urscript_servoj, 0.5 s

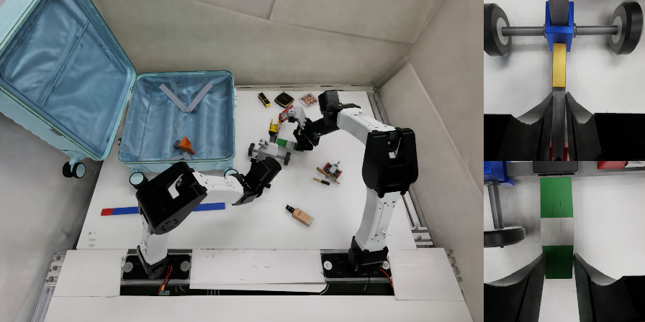R joints 7 119 88 -40 -36 -55, 429 -176 45, 18 61 -77, 94 -35 -6, 32. L joints -56 112 58 15 -30 -22, 324 -36 28, 79 -27 -55, -33 -94 -1, 14. Camera -115 39 850, 51 0 -86, -1 -100 -1
servoj([0.1288, 2.0767, 1.5312, -0.6977, -0.6268, -0.9599]) # right
rq_move(168) # right
servoj([-0.9820, 1.9470, 1.0110, 0.2581, -0.5224, -0.3788]) # left
rq_move(218) # left

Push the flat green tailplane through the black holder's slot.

servoj([0.1276, 2.1217, 1.5898, -0.7433, -0.6505, -0.9631]) # right
rq_move(255) # right
servoj([-0.9820, 1.9470, 1.0110, 0.2574, -0.5237, -0.3821]) # left
rq_move(255) # left
